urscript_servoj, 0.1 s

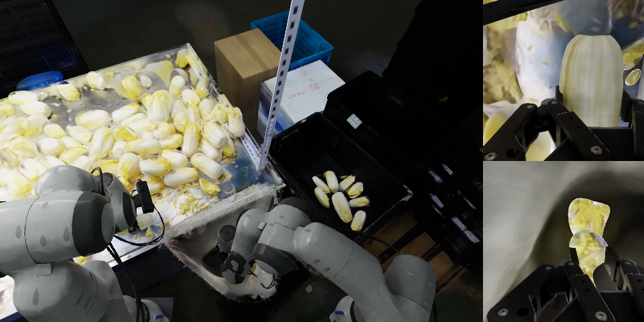R joints 57 73 0 -103 3 176 82, 295 75 -289, 2 1 -100, 45 89 2, 33. L joints -61 4 68 -165 -17 166 -88, 340 433 32, 0 0 -100, -93 -37 0, 57. Camera -85 31 1121, 55 -1 -84, -2 -100 0
servoj([1.0021, 1.2722, -0.0058, -1.7921, 0.0564, 3.0762, 1.4285]) # right
rq_move(159) # right
servoj([-1.0706, 0.0747, 1.1824, -2.8761, -0.2881, 2.8928, -1.5408]) # left
rq_move(90) # left

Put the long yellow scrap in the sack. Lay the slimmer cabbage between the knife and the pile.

servoj([0.9599, 1.4316, 0.0209, -1.6064, 0.0551, 3.0495, 1.4008]) # right
rq_move(254) # right
servoj([-1.0706, 0.0738, 1.1824, -2.8761, -0.2881, 2.8937, -1.5408]) # left
rq_move(205) # left
